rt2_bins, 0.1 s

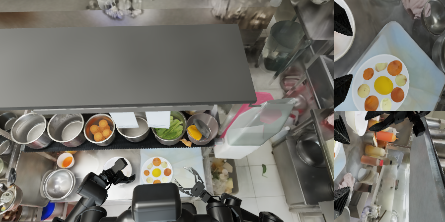R 270 -108 181, 67 74 5, 72 -67 20, 78. L 301 163 121, 35 -45 -82, -79 -62 1, 71. Camera 41 -37 1411, 45 -2 -90, -3 -100 0

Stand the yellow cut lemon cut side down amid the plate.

1 128 128 128 128 128 128 44 128 128 128 128 128 128 61
